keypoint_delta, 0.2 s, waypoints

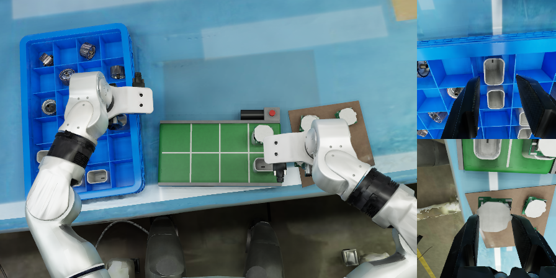R 163 752 112, 1 100 -1, -3 1 100, 33. L -212 775 201, 0 100 0, 7 0 -100, 37. Camera 859, -3 98 19, 100 3 0

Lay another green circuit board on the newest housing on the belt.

R461493489497499510502499489 L489504502499500500497500499
